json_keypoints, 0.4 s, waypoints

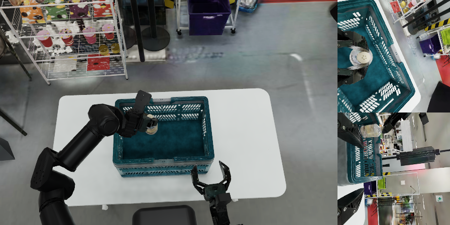R 393 -183 295, 99 10 -2, 10 -99 -9, 94. L 585 47 311, 49 -28 -82, -49 -87 0, 27. Camera 30 -15 1473, 44 -2 -90, -5 -100 -1
{"right": {"points": [273.6, -195.1, 297.3, 387.5, -126.7, 300.2, 398.5, -239.8, 289.5]}, "left": {"points": [526.0, 80.8, 410.2, 573.5, 26.6, 311.5, 596.8, 67.4, 311.5]}}

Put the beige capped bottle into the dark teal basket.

{"left": {"points": [555.1, 75.1, 279.6, 610.4, 33.5, 181.1, 620.0, 51.0, 181.1]}}
